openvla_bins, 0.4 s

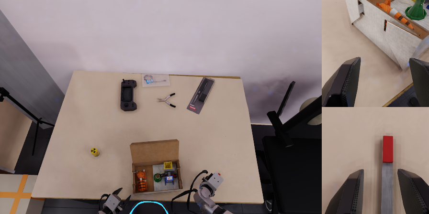R 260 369 1012, 49 -14 86, 72 63 -31, 34. L -171 411 952, 54 -42 73, 80 54 -28, 50. Camera 1098, 2 -48 -87

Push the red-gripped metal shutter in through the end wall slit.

128 129 128 127 128 128 102 128 128 128 128 128 128 156
